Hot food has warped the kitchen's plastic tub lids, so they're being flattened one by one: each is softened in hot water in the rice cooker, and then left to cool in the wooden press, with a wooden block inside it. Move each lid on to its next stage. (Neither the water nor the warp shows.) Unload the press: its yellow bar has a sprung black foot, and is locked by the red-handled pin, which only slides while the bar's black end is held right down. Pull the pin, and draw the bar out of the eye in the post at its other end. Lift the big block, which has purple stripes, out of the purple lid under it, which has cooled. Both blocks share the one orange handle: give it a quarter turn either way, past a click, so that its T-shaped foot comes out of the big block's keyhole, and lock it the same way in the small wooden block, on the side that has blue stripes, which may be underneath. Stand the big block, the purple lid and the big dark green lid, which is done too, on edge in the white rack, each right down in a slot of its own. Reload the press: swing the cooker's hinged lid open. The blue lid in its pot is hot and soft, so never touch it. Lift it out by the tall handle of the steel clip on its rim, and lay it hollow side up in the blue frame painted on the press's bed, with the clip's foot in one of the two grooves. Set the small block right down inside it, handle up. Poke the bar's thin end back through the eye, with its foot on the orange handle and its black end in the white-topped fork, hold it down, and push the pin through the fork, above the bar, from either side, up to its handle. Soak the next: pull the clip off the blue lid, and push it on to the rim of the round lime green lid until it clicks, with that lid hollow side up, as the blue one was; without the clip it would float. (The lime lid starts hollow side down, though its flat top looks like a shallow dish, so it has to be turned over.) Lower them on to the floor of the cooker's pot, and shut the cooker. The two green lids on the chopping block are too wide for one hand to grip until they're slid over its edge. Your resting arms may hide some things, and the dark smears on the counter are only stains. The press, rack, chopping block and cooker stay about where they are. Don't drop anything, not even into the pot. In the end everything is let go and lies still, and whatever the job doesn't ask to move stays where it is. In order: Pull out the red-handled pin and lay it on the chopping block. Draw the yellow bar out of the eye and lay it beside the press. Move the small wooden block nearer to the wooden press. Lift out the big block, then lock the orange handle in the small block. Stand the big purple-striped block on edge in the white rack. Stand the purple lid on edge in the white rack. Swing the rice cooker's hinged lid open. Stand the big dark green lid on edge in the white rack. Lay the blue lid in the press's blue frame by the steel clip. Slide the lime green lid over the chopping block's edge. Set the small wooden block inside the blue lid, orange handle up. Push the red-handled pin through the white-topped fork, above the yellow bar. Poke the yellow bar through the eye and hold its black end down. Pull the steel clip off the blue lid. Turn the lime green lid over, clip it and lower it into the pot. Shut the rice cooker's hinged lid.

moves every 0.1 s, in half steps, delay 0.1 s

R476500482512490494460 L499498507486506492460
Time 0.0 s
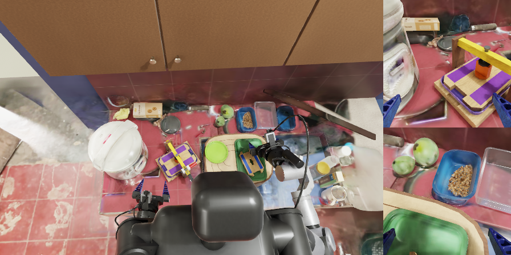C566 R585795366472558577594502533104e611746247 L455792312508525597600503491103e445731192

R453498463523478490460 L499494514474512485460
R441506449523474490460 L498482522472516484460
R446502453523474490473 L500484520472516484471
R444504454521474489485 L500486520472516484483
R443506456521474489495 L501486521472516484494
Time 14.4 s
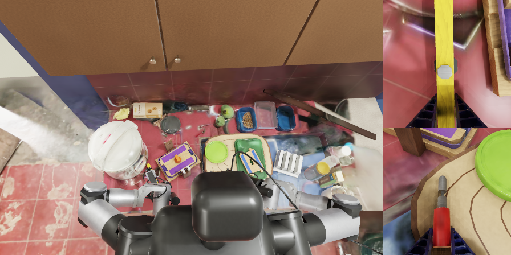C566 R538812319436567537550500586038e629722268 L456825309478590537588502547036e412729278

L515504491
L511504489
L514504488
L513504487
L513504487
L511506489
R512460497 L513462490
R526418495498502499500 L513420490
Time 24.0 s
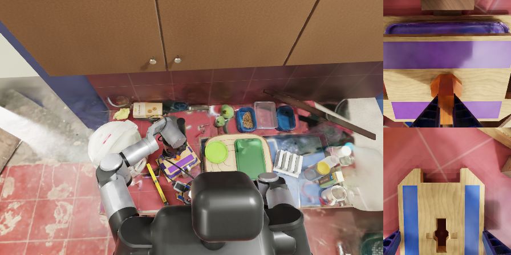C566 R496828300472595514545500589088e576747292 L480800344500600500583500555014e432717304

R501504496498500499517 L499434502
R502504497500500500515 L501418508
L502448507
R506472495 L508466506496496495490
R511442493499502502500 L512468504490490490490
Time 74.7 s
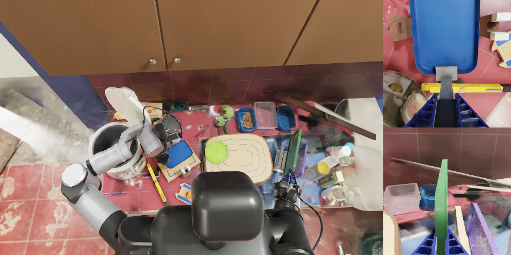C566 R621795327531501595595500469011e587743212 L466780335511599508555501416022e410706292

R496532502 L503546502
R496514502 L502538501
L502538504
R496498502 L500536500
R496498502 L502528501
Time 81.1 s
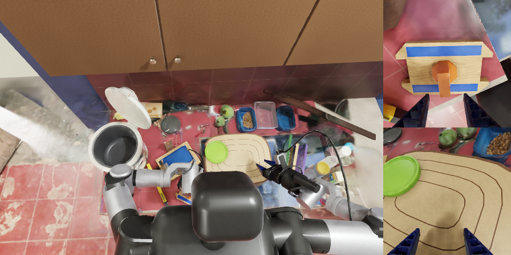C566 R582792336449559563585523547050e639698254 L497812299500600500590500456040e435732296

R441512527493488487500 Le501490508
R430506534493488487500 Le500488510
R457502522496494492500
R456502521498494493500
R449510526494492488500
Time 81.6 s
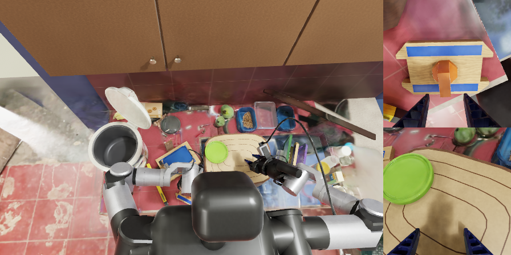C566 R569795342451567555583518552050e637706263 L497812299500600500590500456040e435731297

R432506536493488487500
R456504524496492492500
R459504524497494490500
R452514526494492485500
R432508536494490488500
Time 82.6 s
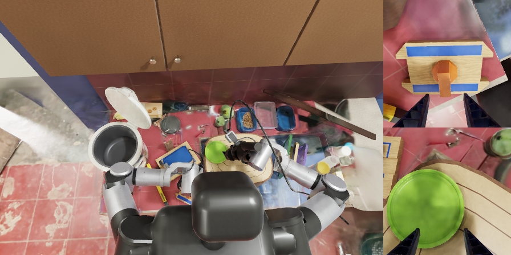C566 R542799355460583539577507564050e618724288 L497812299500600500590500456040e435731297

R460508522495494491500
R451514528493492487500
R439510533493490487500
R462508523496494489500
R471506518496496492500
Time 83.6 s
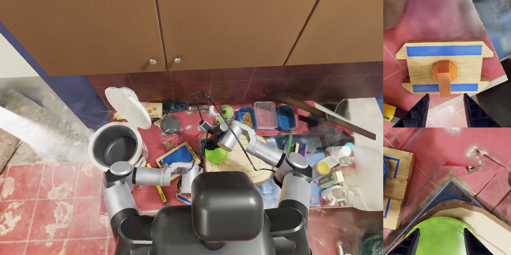C566 R522803365470591528570501572050e592727307 L497812299500600500590500456040e435730298

R489506504
R488504506497498498500
R491504505
R489502507498500496500
R492504504
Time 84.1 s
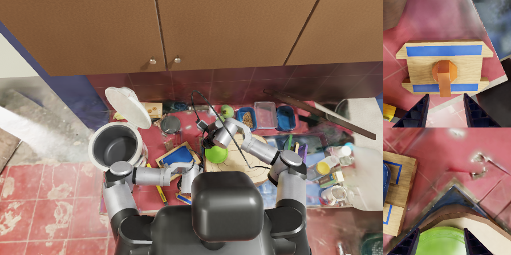C566 R519803366471592526568500573050e587726309 L497812299500600500590500456040e435730298

R496502502
R503502500
hold
hold
L464478510504510495510
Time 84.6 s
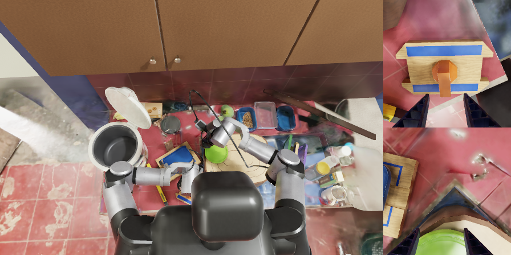C566 R518803367472592526568500573050e585726310 L497812299500600500590500456040e433728298

L428456520508520493510
L424452522509520495506
L443458514505518494500
L449464514505516494500
L447468522506518495500
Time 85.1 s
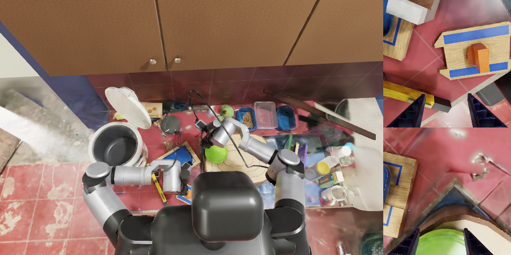C566 R518804366472593526568500573050e585726310 L481803304505600505582499443049e417718293

L445474525506520495500
L454478527506516495500e453464463
L456488534505516494500
L456496544506518492500
L456498547506514495500
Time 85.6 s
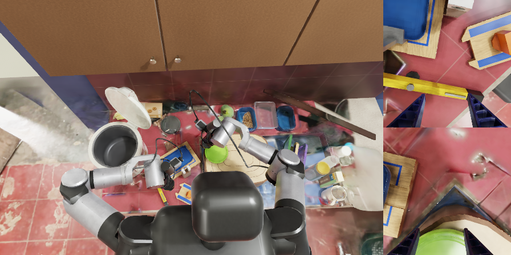C566 R518804366472593526568500573050e585726310 L468798311512599509570498429049e405707286

L462504546505514496500
L461510556506518495500
L457510558506516495500
L474504556505512496500
L493500555505510496500
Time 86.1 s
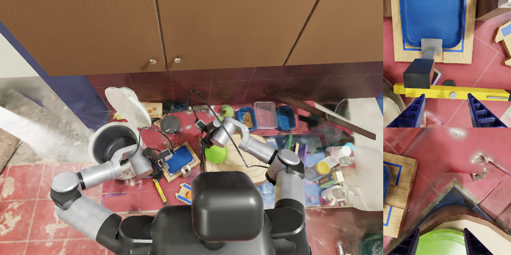C566 R518804367472593526568500573050e585726310 L458799325518598512558499419049e402702282

L522490547502506497500
L536486535
L531490519
L514512508
L506528502
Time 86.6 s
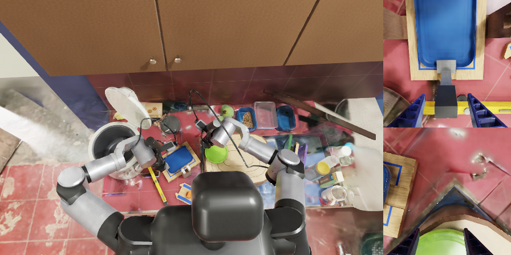C566 R518804366472593526568500573050e585726310 L463798334520597513556500417049e405704287

L507526501
L506520499
L504518501e504522498
L502512497500502500460e501518496
L502504497500500500460
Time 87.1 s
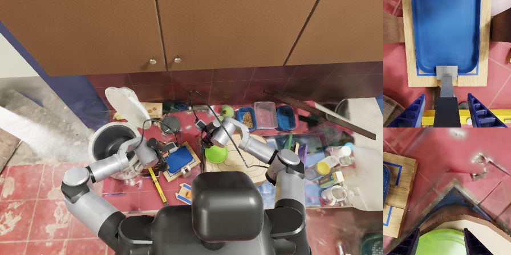C566 R518804366472593526568500573050e585726310 L464803334519597513556500417042e407708288

L502500497500500500464
L501500498500502500479
L501500498500502500478
L501500498500500500478
hold
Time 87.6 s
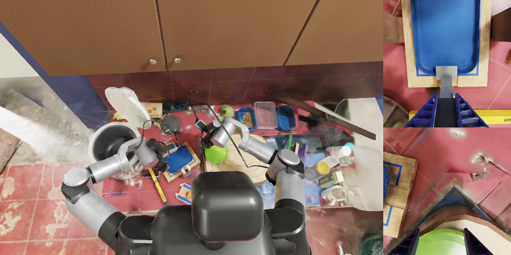C566 R518804366472593526568500573050e585726310 L464803334519597513555500417022e407708287

hold
L500500497
L498500496
L496498495
L495498496
L501498498499500502490
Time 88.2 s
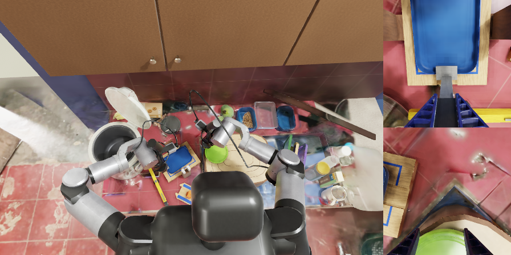C566 R518804366472593526568500573050e585726310 L463803334519597513556500417022e407708287

L506500502496502505490
L509500505495502506490
L508500503495500506490
L506500502495500506490
L508500503496502505490
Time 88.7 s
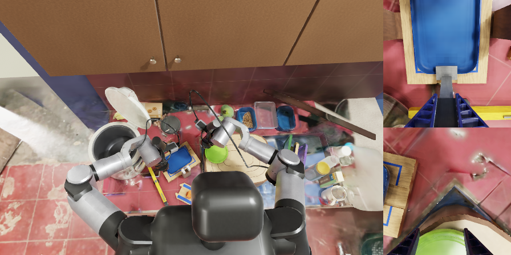C566 R518804366472593526568500573050e585726310 L464803334515598510555500417022e409709290

L508500503498500506490
L508500503497500508490
L506500502
hold
hold
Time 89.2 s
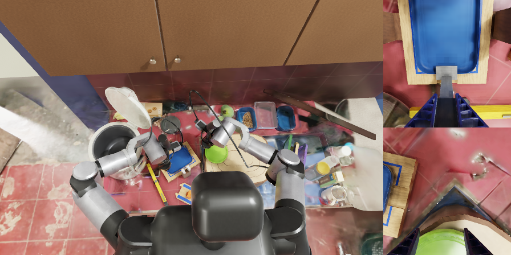C566 R518804366472593526568500573050e585726310 L465803335510599507555501417022e413710293

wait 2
L500502500
L500502500498500499528
L500502500500500500528
L500500500500500500523
L501500498500502500505
hold
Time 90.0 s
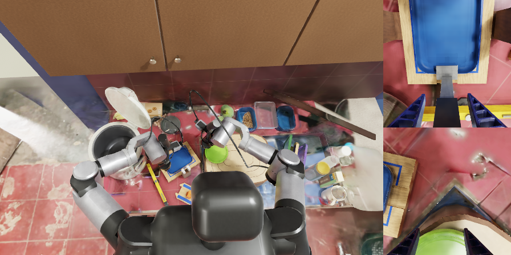C566 R518804366472593526568500573050e585726310 L465803335510599507555500417049e413710293

hold
hold
L479494484
L456486468
L460486457500494500491
L484488449498492499491
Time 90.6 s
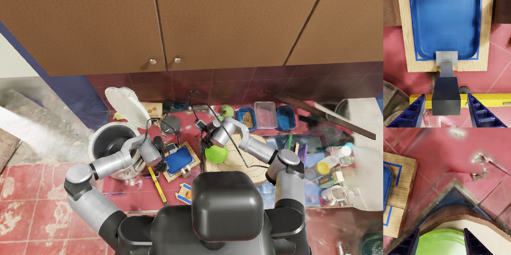C566 R518804366472593526568500573050e585726310 L459801331509599507556501417047e409708290

L517492445497488500494
L537496445498482503500
L549500440496484502500
L548500438496484502500
L547500440496484502500
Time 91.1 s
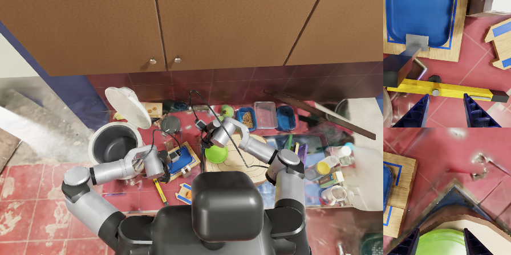C566 R518804366472593526568500573050e585726310 L466800316506600506569500428040e408709288

L549500440494484501500
L528500464497492500500e512528501
L530504468497492500500e518534503
L543506458498482503500
L551506451496484502500
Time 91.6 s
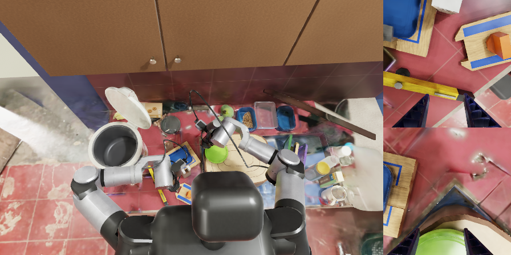C566 R518804366472593526568500573050e585726310 L477800305503600505578500438040e414717291

L551518464496484502500
L553528478496482502500
L548528481496484502500
L536526493498488503500
L528526499498490503500
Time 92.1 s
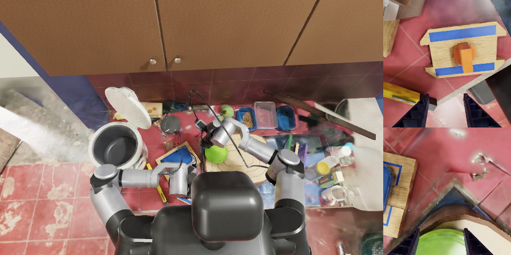C566 R518804366472593526568500573050e585726310 L488805299502600502586500448040e425726294

L522524502499492502500
L517518501499494502500
L516514499497494500500
L512512501
L510512500500496500500e511498509
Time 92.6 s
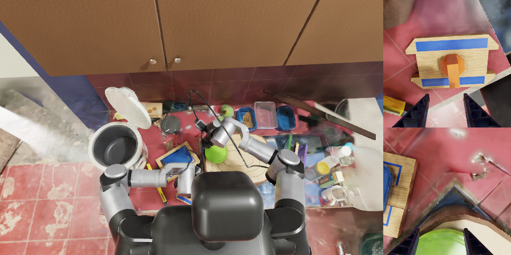C566 R518804366472593526568500573050e585726310 L494809299500600501588500453040e431730295

L511512499500494500500e513496510
L510508503
L512508501497496500500
L507506501
L503502502
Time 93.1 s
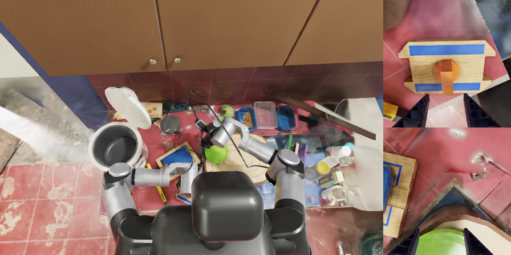C566 R518804366472593526568500573050e585726310 L496812299500600500590500456040e434731297

hold
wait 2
R502518501 L503518500500498500500
R504536501 L503538500500494500500
R507546498 L498546496
R506544499 L497542498
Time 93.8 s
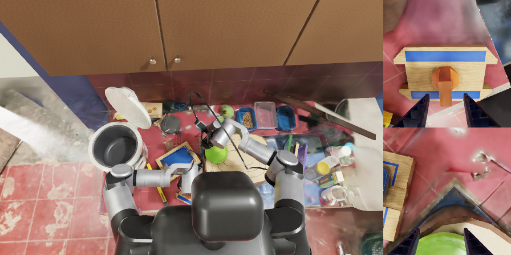C566 R518808367472592526568500573050e585728309 L497816300500600500591500458040e435732296

R519526485 L498530496
R535510469 L498520496
R539500462 L500510497500500500460
R535500461 L500504497500500500460
R537500463 L500502497500500500474
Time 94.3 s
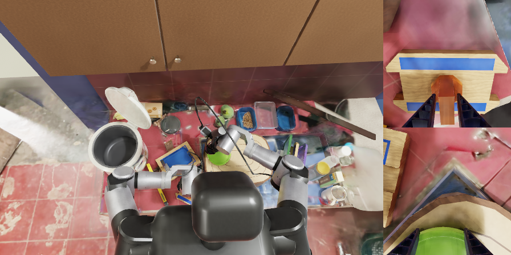C566 R525812361473593526569500573050e591730305 L496822300500600500591500459020e436734295

R537500463 L500502497500500500487
R538500464 L500472497500498500486
R537498465 L500442497500498500486
R533498467 L502426504501490498490
R526496472 L503426502501480498490
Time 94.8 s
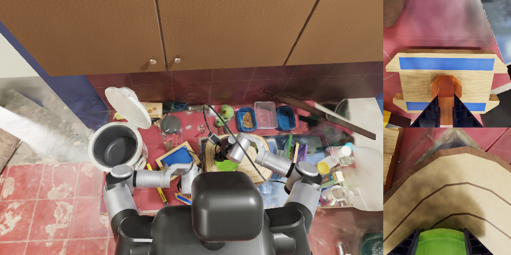C566 R535813352473593526568500573050e603730299 L496815299500600500592500461014e435732296

R523498477 L502436501501480498490
R522498479 L500436503501480498490
R524498476 L498432503500476500490
R524496478 L502432504502478501490
R527498475 L497434513502474501490e494446531
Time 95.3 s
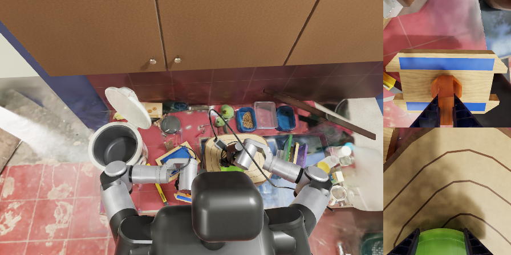C566 R542813345473593525568500573050e610729294 L496797299500600500598500481014e433727299

R529498472 L496432522501470498490e490434533
R523498477 L493454525503480500490
R523498477 L492468537503480500490
R528496474 L482472552500470500490e483454512
R523498480 L484480546502476501490e485450513
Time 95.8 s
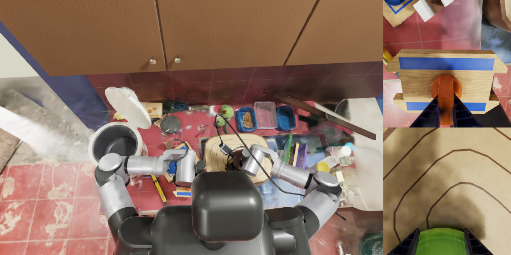C566 R549813339473593526568500573050e617727288 L495785305500600499600500504014e431717303

R519498482 L485490549502480501490
R522496479 L480496558500476500490
R526498477 L477496568502474501490
R522498479 L481496564500476500490
R526498477 L480496568500474500490e496478505
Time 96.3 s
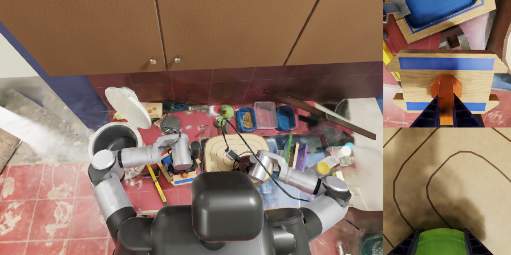C566 R555813333473593526568500573050e622724283 L490783319500600500597500524014e428710305

R526498477 L478498567500474500490e498476506
R510478490 L478500567502474501490
R496460502 L477502568502474501490
R491456508 L482500562500476500490
R489458504503498502492 L485520552500480500490
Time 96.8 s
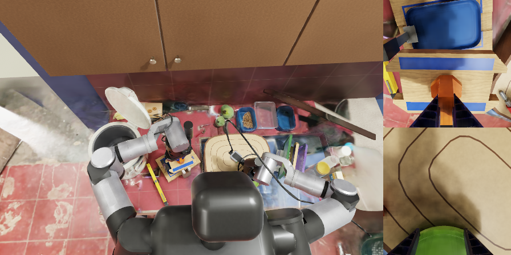C566 R558809330473593525569500573050e626720280 L485783336499600500589501546014e429707306

R484456501505496506492 L484542546501482498490
R488472499504496505500 L486534525500488500490
R489490491507494508500e509500479 L489544507
R482498484509492512500e513502467 L497562500
R480498480509490515500 L492572494
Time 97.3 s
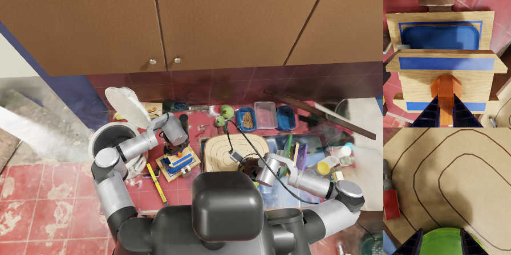C566 R555802329467590528566501575043e629717278 L483792344500600501584500555014e431711306

R480498480511490516500 L492570497
R482500478510490513500 L494570498
R483502479509490512500 L494564495
R487502485505492509500 L494546495
R485504481509492512500 L497522498
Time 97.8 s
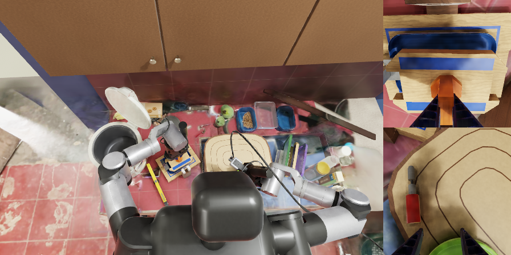C566 R550802324453582532559502581043e632716271 L481808343500600501584500555014e434718304

R480504480512490514500 L498506499
R485508473507490513500
R494506485505494506500
R496504489504496505500
R490502490504494508500
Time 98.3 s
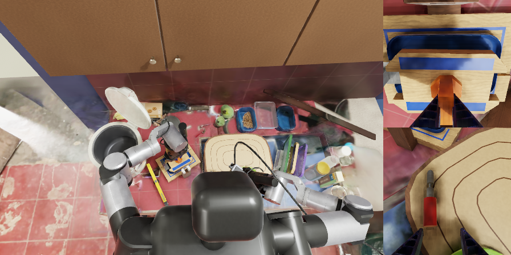C566 R545803320442574535552501585043e633716265 L481810343499600500584500555014e434719304

R493504487505494506500
R494504488504496505500
R491504488505496506500
R490504490505496506500
R495504491502496504500
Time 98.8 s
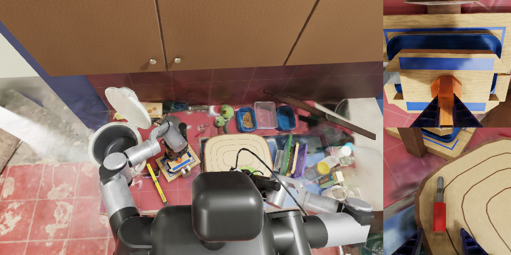C566 R543803318437569535548500588043e633716264 L481810343500600500584500555014e434719304

R498500496
hold
hold
hold
R499518504500502500500 L496502505500498500490
R497536508 L494502508498496499490
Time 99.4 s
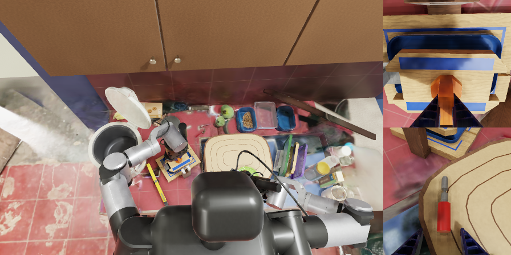C566 R543804317435568535548500588043e633717263 L481810343500600500584500555014e434719304

R487538510 L491502508498494499490
R479532514 L494502508
R480522512 L496506505
R488516509 L499508502
R494506505500500500460 L503510500
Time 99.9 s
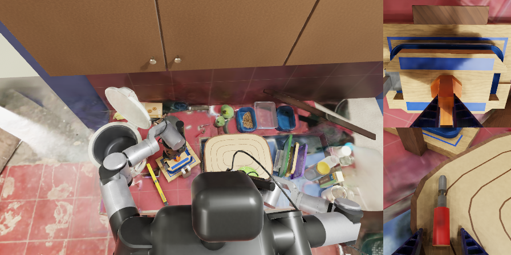C566 R539812319435568535548500588043e629724265 L479811345500600500582500557014e434719304

R499502502500500500460 L503512500
R500502500500500500473 L501512498
R500502500500502500484 L501512498
R499476502502498501484 L501512498
R498450503503496500484 L501512498
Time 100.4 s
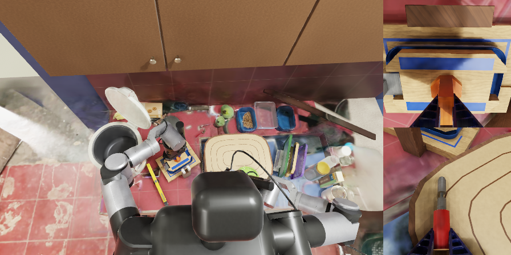C566 R538812320435568535548500588018e629724265 L479813345500600500582500557014e435721304

R486450515512486501490 L501514498
R477464520516478505490 L501514498
R479482524519472505490 L501510498499498502522
R479488527520470503490 L501504498499498502522
R482490526520472503490 L501470498500500500518
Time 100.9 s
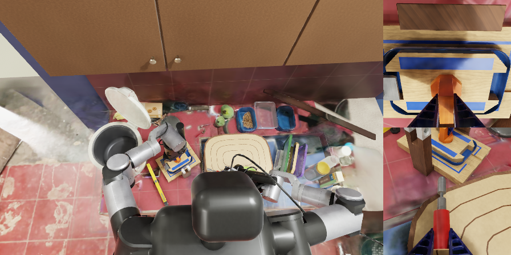C566 R534802324427561531532490594018e630717274 L479816345500600500582500557025e436721303

R482490526518474503490 L500440497
R488496519512480501490 L502444501
R488496519514480501490 L507450485503502502500
R484496518516478502490 L507444468506502505500
R487496517514480501490 L508448471508506503500
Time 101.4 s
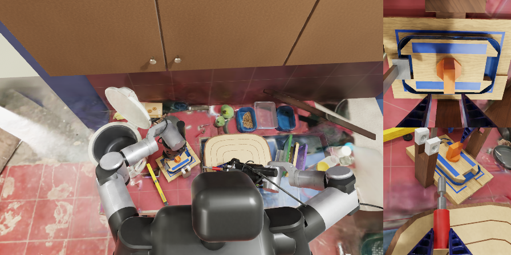C566 R529800329420555524513477597018e625709290 L479804343499600501582500558035e431717304

R487496517514478501490 L502454461509506505500
R481496518514476501490 L495456451511506509500
R484496518513480500490 L498464453509508507500e477496487
R485498516512480501490 L481480452511506506500e469502478
R482500516514476501490 L465494445511504506500
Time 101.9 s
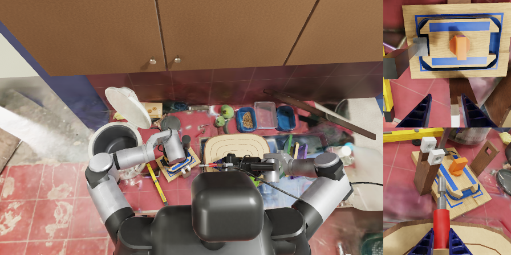C566 R525799333415551514495466594018e618706300 L479793333494599511584499554035e424712301

R484500518513478500490 L461498447508506506500
R485500516511480499490 L461502447508506506500
R482502516513478500490e477514513 L453504446509504507500
R482502516513478500490e480520510 L454506442507504508500
R480502520513478500490 L459516445508504506500
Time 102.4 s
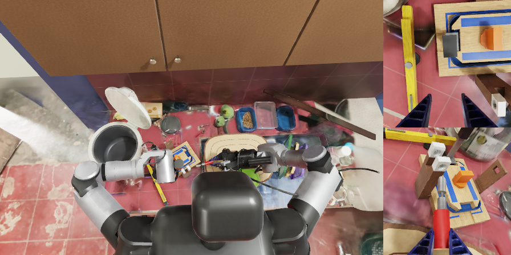C566 R520799336413550502476456587018e610706307 L468793320489597521586499551035e413711293

R475504519513472500490 L459528445508506506500
R482504516511478499490 L468526453504504505500
R487508517511480499490e474520508 L480538467502502504500
R482508514511478499490e471526508 L484554475505502504500
R478504518510480500490 L488558470503502502500
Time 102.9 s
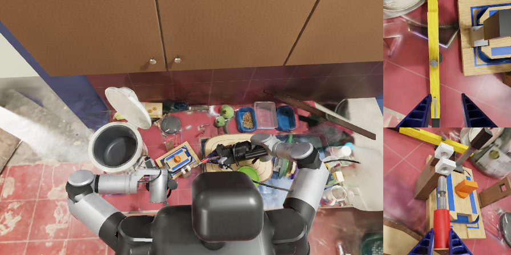C566 R515800339415551488458448575018e602710311 L460800311485595529588499548035e408714285

R487502510506490499490 L491550475500500503500
R497500508 L495540484500500503500
L496532489
Re510512490 L496528489502500501500
Re511514489 L496522492e503520487
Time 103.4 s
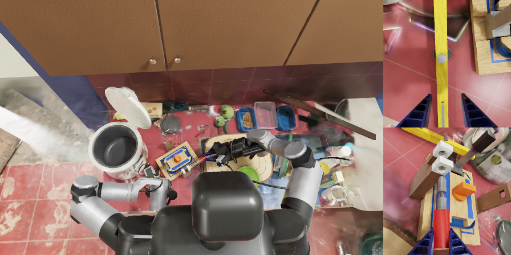C566 R513801341416552484453446570018e598712312 L458810307484594531588500547035e408720282

R497496500 L499518492
R497498500 L498516496
L500516497502500501500
L499516494
L498516493
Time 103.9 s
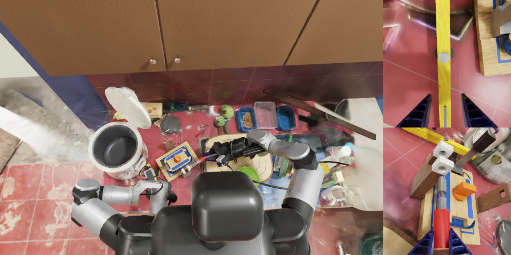C566 R513801341416552484454446570017e599713311 L458815306483593532589500547035e408723279

L498510496
L500504497
hold
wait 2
L496518505
L494532511
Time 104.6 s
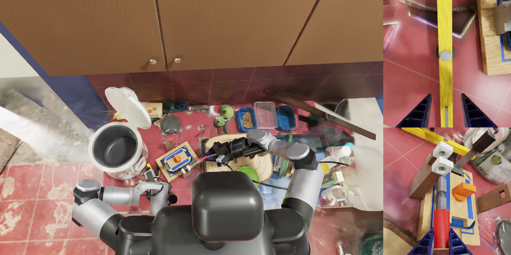C566 R513801341416552484454446570017e599714311 L457816306483593532588500547035e409724279

L491538511
L491536511
L494526508
L496516505
L499508502500500500464
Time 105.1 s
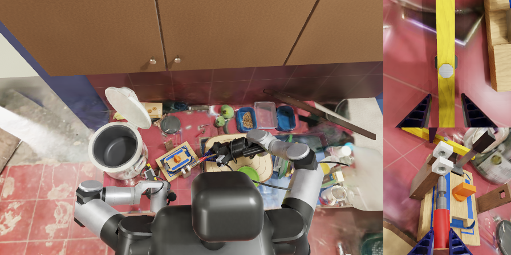C566 R513801341416552484454446570017e599714311 L456824309483593532588500547035e410726279

L501504498499500502464
L501502498500500500478
L501502498500500500484
L501502498500500500484
L501502498500500500484
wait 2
L512466494
L521430489
